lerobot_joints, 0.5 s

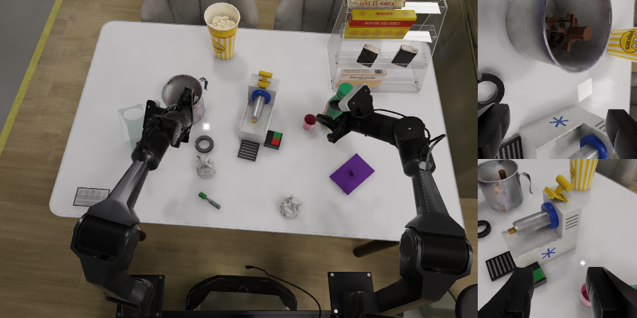R joints -5 102 -83 61 47 -81, 461 -176 241, 55 65 -53, 76 -65 0, 38. L joints -15 106 -83 5 34 -94, 467 194 183, 65 -10 -76, 72 -23 65, 72. Camera 13 40 978, 38 1 -92, 6 -100 1
{"right_j1.pos": -5.2, "right_j2.pos": 101.6, "right_j3.pos": -83.0, "right_j4.pos": 61.0, "right_j5.pos": 47.5, "right_j6.pos": -81.3, "right_grip.pos": 43, "left_j1.pos": -14.6, "left_j2.pos": 105.5, "left_j3.pos": -82.9, "left_j4.pos": 5.4, "left_j5.pos": 34.4, "left_j6.pos": -94.0, "left_grip.pos": 80}

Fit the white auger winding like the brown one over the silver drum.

{"right_j1.pos": -5.2, "right_j2.pos": 101.6, "right_j3.pos": -83.0, "right_j4.pos": 61.0, "right_j5.pos": 47.5, "right_j6.pos": -81.3, "right_grip.pos": 43, "left_j1.pos": -10.4, "left_j2.pos": 97.7, "left_j3.pos": -69.2, "left_j4.pos": -31.7, "left_j5.pos": 25.7, "left_j6.pos": -100.6, "left_grip.pos": 81}
